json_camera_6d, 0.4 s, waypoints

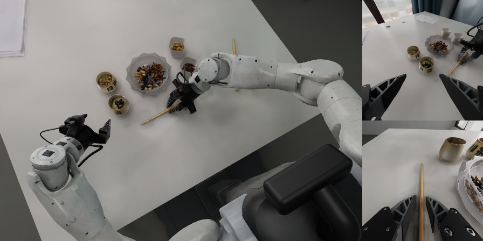R -38 -49 970, -62 50 61, -49 -85 20, 21. L -285 -1 818, 18 -50 85, 97 24 -6, 79. Camera 941, 0 -24 -97
{"right": {"position": [-0.038, -0.049, 0.970], "rotation": [-0.617, 0.166, -0.769, -0.485, -0.850, 0.205], "gripper": 0.021}, "left": {"position": [-0.285, -0.001, 0.818], "rotation": [0.170, -0.834, -0.525, 0.970, 0.236, -0.061], "gripper": 0.079}}

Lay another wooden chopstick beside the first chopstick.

{"right": {"position": [-0.020, -0.067, 0.929], "rotation": [-0.654, 0.109, -0.749, -0.403, -0.888, 0.223], "gripper": 0.022}, "left": {"position": [-0.285, -0.001, 0.818], "rotation": [0.171, -0.833, -0.526, 0.970, 0.237, -0.060], "gripper": 0.080}}
